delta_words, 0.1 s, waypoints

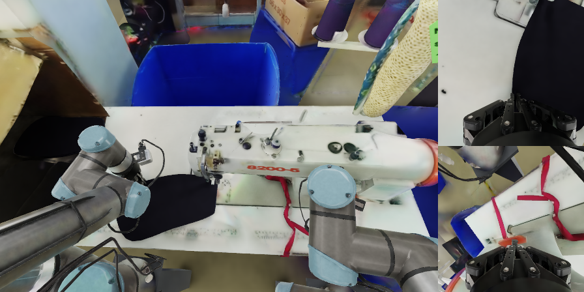R 312 627 178, 46 87 17, -80 31 52, 0. L -337 731 284, 0 100 0, 33 0 -94, 9. Camera 749, -5 86 51, 100 6 0

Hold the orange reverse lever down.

R right 0 tipaway 0 open 1 L right 10 away 40 tipaway 0 close 9
